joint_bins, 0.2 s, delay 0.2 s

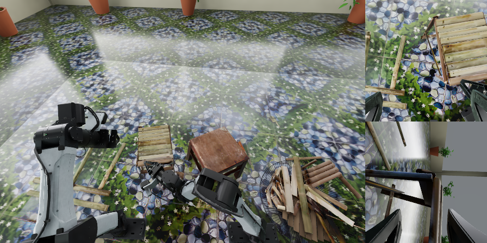R joints 65 129 57 65 9 -89, 262 204 229, 57 82 -12, 6 10 99, 50. L joints 12 76 99 -83 6 10, 276 332 464, 50 0 -87, 1 -100 1, 98. Camera -50 -5 1002, 62 4 -79, 3 -100 -2

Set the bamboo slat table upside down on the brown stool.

128 128 128 129 127 127 21 128 128 128 128 128 128 255
